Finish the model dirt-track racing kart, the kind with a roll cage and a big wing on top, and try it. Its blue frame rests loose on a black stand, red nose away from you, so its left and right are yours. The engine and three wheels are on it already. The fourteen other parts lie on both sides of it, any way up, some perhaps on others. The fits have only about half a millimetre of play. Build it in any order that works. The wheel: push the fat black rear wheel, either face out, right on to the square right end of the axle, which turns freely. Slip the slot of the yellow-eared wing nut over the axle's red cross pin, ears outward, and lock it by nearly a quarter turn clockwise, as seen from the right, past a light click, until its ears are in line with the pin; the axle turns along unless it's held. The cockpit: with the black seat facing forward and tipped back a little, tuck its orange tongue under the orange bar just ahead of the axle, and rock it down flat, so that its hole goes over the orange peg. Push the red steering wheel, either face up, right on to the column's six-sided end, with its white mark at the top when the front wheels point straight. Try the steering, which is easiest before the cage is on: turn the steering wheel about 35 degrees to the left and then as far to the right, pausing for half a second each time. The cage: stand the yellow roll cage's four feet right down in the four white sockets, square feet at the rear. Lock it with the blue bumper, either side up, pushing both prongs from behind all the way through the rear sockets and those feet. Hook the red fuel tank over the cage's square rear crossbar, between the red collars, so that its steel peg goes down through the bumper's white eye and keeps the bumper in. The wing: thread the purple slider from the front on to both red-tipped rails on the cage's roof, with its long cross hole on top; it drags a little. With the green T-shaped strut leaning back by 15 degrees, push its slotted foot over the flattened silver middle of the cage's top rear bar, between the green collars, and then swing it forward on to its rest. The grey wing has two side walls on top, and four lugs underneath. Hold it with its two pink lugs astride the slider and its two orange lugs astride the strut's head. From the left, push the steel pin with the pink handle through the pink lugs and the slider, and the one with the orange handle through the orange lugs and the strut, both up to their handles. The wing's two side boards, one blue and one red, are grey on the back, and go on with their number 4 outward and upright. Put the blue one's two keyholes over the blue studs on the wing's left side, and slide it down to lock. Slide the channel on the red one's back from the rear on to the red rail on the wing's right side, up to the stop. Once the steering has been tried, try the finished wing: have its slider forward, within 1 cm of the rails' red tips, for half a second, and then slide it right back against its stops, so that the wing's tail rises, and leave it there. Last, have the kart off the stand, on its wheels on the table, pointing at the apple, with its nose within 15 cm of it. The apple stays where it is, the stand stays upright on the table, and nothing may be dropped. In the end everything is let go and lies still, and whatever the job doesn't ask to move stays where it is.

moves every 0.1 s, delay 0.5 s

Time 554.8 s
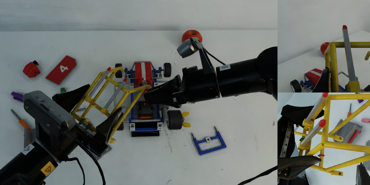C557 R505600313411545505536563569017 L483594308558515580581504441075

R518511526509501496500 L506506517494493503490
R519514525509500496500 L506506516495491503490
R521516526510500495500 L508505518495489503490
R525520531511500494500 L509505523495487503490
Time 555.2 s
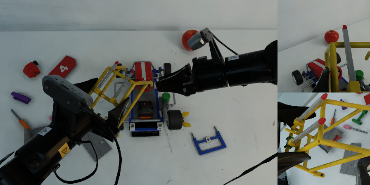C557 R511603322413548511539554575017 L486598314552527581584502445075

R519515524508500495500 L505502518497490502490
R518519522508499495500 L504504516497490503490
R519524523509498495500 L506505516496488503490
R522530525510498494500 L508507518495486503490
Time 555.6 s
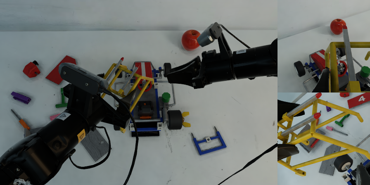C557 R518607330415550517542544579017 L489601320545537581588500452075

R517523520507499495500 L504504513497490502490
R511527514505497496500 L504505512498489502490
R508533511505496496500 L507506512498487501490
R507542510505494495500 L510508513498485501490
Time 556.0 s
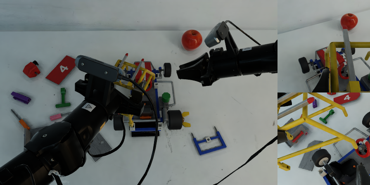C557 R525612337418553520543535583017 L492604326534543584592501462075

R505532508503497496500 L505504509500489501490
R499533502501496497500 L506508508501487501490
R494534496500496498500 L509511509502484501490
R493532494500495499500 L509511508502485500490
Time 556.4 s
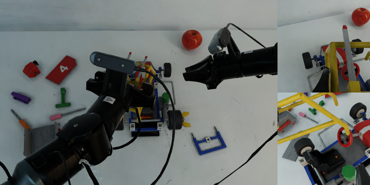C557 R530621341420556520541528587017 L496608331523548584596502473075

R494523497 L505514506502487500490
R494511501 L502513505502490499490
R495503503 L501510504503492499490
R495502503 L501508504503494499490
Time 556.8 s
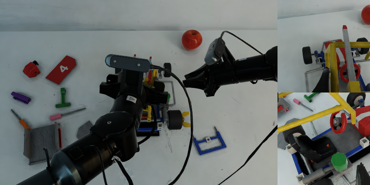C557 R532631342421559518538524590017 L500613333511551585599502486075

R496502503 L500504503503495499490
R496502503 L499501503503496499490
R496502503 L498499503503497500490
R498502502 L497499503503498500490
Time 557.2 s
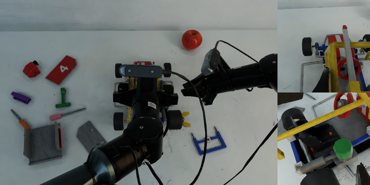C557 R532638340421560514535524591017 L503620334500552586600502498075

L497501503503498500490
L497502503503498501490
L497503502
L496500501
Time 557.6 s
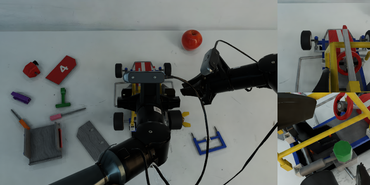C557 R531638341421559515535523591017 L504625335498552586600501502075

L496498501
L496496501
L496496501
L496496501
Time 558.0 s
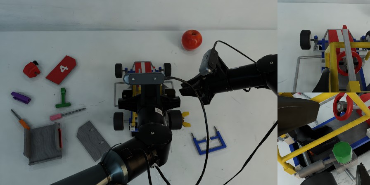C557 R530638341421559515535524591017 L505626335497551586600500503075

L496497501
L497497501
L498498501
L499498500
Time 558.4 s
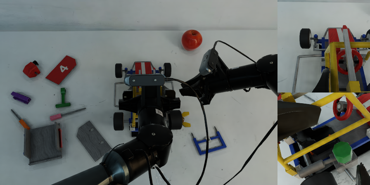C557 R530638341421559515535524591017 L505627335497551586600500503075

hold
hold
L499500500
L499501500
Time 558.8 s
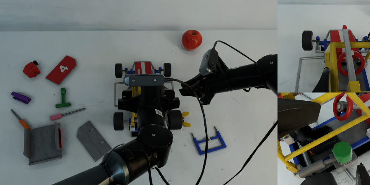C557 R530638341421559515535524591017 L504626335496549587600502504075

L500502500
L500503500
L500504500
L500505500
L501507500
L502509501
L502510501
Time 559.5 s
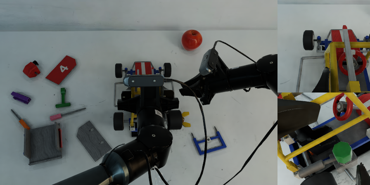C557 R530638341421559515535524591017 L504627335495549587600502504075

L502512500
L502515500
L502516501
L502517501
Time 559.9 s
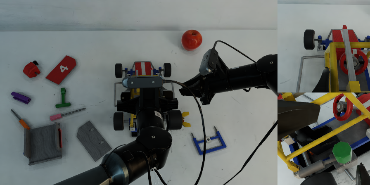C557 R530638341421559515535524591017 L503627335495549587600501505075

L501514501
L500509501
L500507501
L500506501
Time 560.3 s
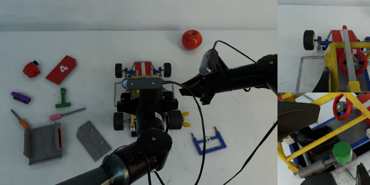C557 R530638341421559515535524591017 L503628335495548588600500505075

L501506501
L501506501
L501505500
L501503500
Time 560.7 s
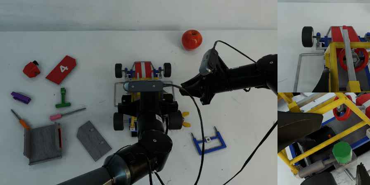C557 R530638341421559515535524591017 L504630335495548588600501505075

hold
hold
L501501500500500499514
L501501500500500499510
L501501500500500499507
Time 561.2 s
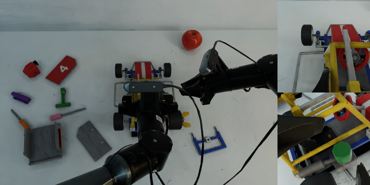C557 R530638341421559515535524591017 L504632335496549587600502504075

hold
hold
hold
hold
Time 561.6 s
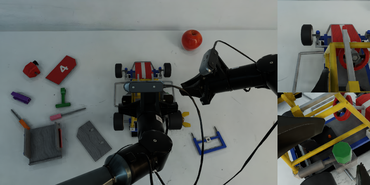C557 R530638341421559515535524591017 L504632335496549587600501504085

hold
hold
hold
hold
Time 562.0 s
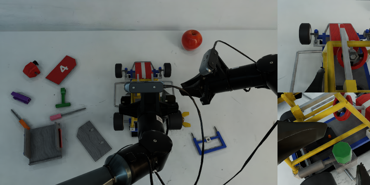C557 R530638341421559515535524591017 L504632335497549587600500504084

hold
R505503494496503496500 L500495491
R511507488493506492500 L501491482
R515509484491508490500 L504476482500502500500
R516509483491509488500 L509462485501505499500
R512507487493507491500 L508464490501505500500
R512507487493507491500 L503466505502510501500
R513509486493508490500 L497467518503516502500
R514509485493509489505 L493471522505522503500
R513509485494510489505 L489475521506524504500
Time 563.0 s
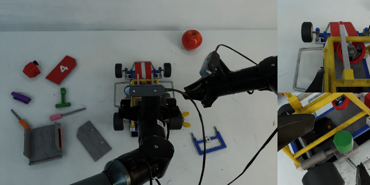C557 R534641337427567515543527586017 L505628331497549587600502503084

R513508486495510490515 L488481513506525505500
R513508487496510490513 L489484507506525506500
R514508487496510490518 L489488500506525506500
R514508487496510490513 L489491495506525507500
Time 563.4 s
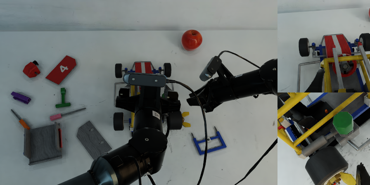C557 R537643334434573515551529581018 L504620333505547588600505492084

R514508488497511490518 L489495489506525507500
R514507488498511490513 L489496485506525507500
R514507488499511491519 L489499480505525506495
R514507488499511491513 L489501476505525505495
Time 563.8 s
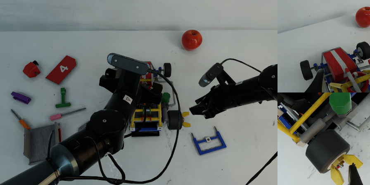C557 R540645329443581516561529574036 L499616339524544586594511468084

R514507488500511491518 L490503473506526504495
R515507488500511491513 L491504471505525503500
R515507488501512491518 L493507469505525504500
R515507488502513491513 L493510468505526504500
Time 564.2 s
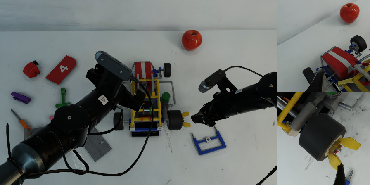C557 R544648325453587518572525565060 L493616336542544579581521445083

R516507486503514491513 L494514469506526504495
R517509485504515490508 L494516470506526503495
R516511484505515491500 L495522477507525503500
R514513483506515492500 L495528484507525502500
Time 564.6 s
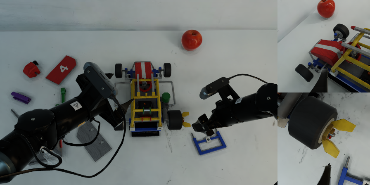C557 R547650321464591522581519556084 L488620328558546567562528427077

R511517487505512494500 L496534494508523502500
R507517491505509496500 L497533500508520501500
R505515495504506497500 L498527504508516500500
R503510498503503498500 L500514506507511498500
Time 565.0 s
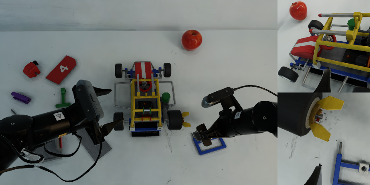C557 R551653315476593528590510543099 L485626319572547552539535415072

R502507501503502498500 L501509506507508498500
R502507502 L501507506506506497500
R501508501 L500506506506505497500
R501507501 L501503506505504497500
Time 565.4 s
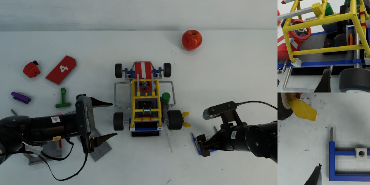C557 R554659310487593533595503531099 L482640316580549536516541410072

R501506501 L501500507505504497500
R502506501 L501499507504503496500
R502506501 L501499506504503496500
R502506501 L501500505504503496500
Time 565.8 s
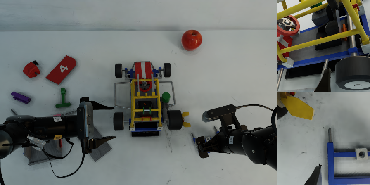C557 R554661311488593536596501528099 L482647317582548531507545411072

R501505500 L501499505504502497500
R502504500 L502496505503501497500
R502504499 L502493505502501496500
R502503499 L502491505502500496500
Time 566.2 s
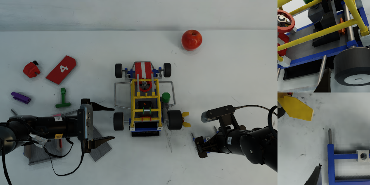C557 R554662311489593536596501528099 L481650318583547529503547412072

R502503499 L502491504502500496500
R502502499 L502491503502500496500
L502492503502500496500
L502493503501500497500
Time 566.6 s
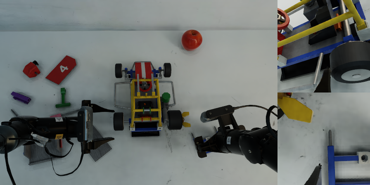C557 R554663311489593536596501528099 L481653318584547527501549413072

L501495503
L501498501
L500499500
hold
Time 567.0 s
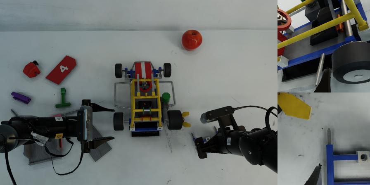C557 R554664311489593536596500528099 L481652319585546527501549413072

hold
R499503501
R499507502500499501500
R499509504
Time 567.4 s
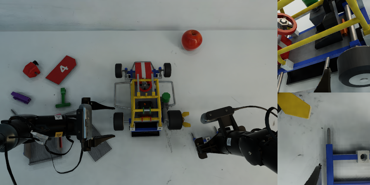C557 R554664311489593536596500528099 L481651320586544528502550414072

R498509504
R499506503
R499505503
R499506503
R499505503
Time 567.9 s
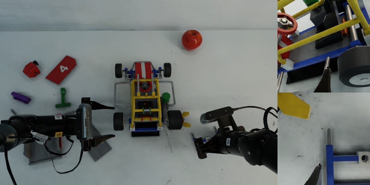C557 R554665311489593536596500529099 L481650320586544528503550413072

R499506503
R499506504
R499504503
R500502502
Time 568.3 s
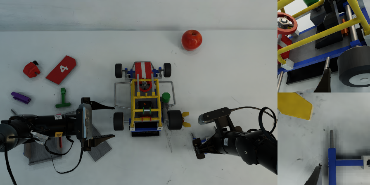C557 R554667312489593536595500530099 L481650320586544528503550413072

R500500502
hold
R500499501500501501460
R500500501500501501460
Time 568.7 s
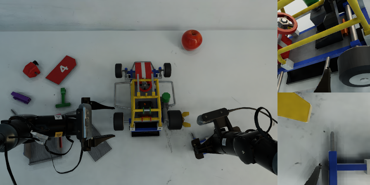C557 R553670313489593536595500530099 L481650320586544528503550413072

R500500501500501500460
R501499501500500500460
R500500501500501500460
hold
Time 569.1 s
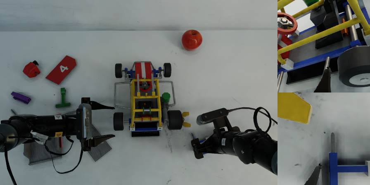C557 R553670313488593536595500530093 L481650320586544528503550413072

R500492500
R500484500
R500477499
R500472500
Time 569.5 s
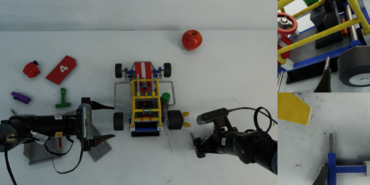C557 R553670313488592536595501530087 L481650320586544528503550413072

R500479500
R500487500
R500493500
R500494500
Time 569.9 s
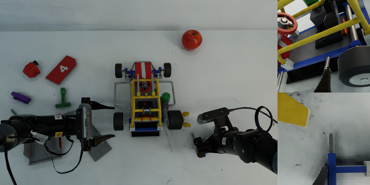C557 R553668313488593535596501529087 L481650320586544528503550413072

R500494501
R500494501
R499495501
R499497500
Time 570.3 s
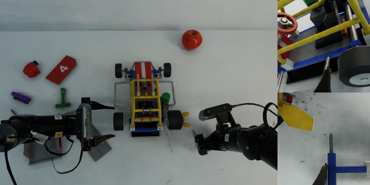C557 R553664313488593535596501529087 L481650320586544528503550413072

R499498500
hold
hold
hold
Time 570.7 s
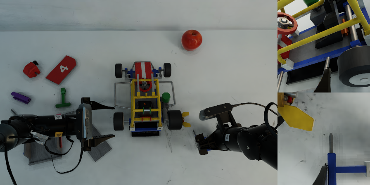C557 R553663313489593536596501529087 L481650320586544528503550413072

hold
R504486497
R508472494499501500490
R509467492
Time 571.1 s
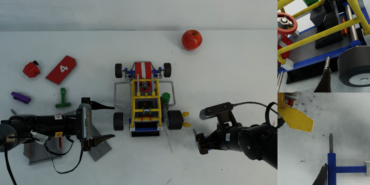C557 R553662313489593536596500529087 L481650320586544528503550413072

R497468491497501501490
R485470490496501501490
R476470489495502501490
R469474488495503501490
R466479488496503500490
R464482488496504499490
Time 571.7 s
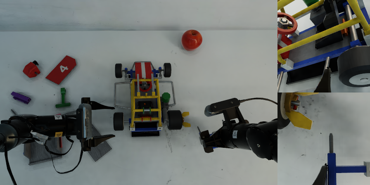C557 R555654312489593536596500528087 L481650320586544528503550413072

R475489492497503499490
R475493492497504499490
R471495490498505498490
R464494488498506498490
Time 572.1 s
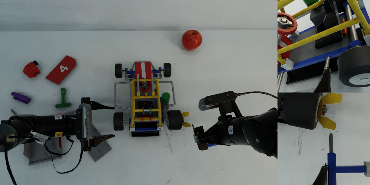C557 R547643309488594533596503527087 L481650320586544528503550413072

R474497491498504498490
R474502492499505498490
R469505491500506498490
R462506490501508498490
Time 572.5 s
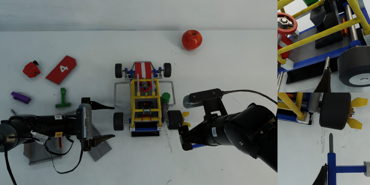C557 R537638306490594532597503523087 L481650320586544528503550413072

R473506493500506499490
R477516497501506499490
R477526500501506499490
R473531501502507499490
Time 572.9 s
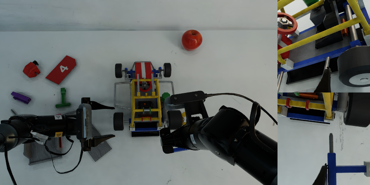C557 R526635303492594532598502519087 L481650320586544528503550413072

R477524502502504500490
R482521503502503500490
R486521504
R488521505502501500490
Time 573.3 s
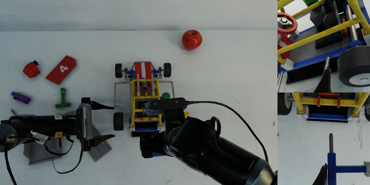C557 R516637300495594534599501512087 L481650320586544528503550413072

R489520504
R491517503
R493516502500500500490
R496512501
